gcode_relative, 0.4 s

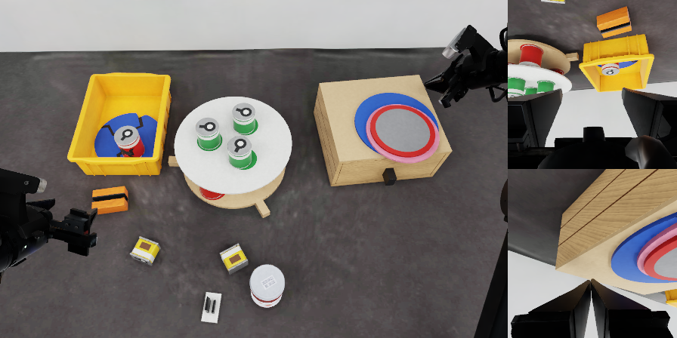R 557 -360 134, 43 47 -77, -73 68 0, 0. L 257 270 202, 68 -18 -71, 26 97 1, 64. Camera 6 -3 734, 51 0 -86, -1 -100 -1

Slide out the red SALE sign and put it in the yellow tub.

T1 G91 G1 X-0.5 Y0.4 Z-8.5 A0.0 B0.2 C0.0 S0.0
T2 G91 G1 X0.0 Y0.0 Z0.0 A0.0 B0.0 C0.0 S64.5
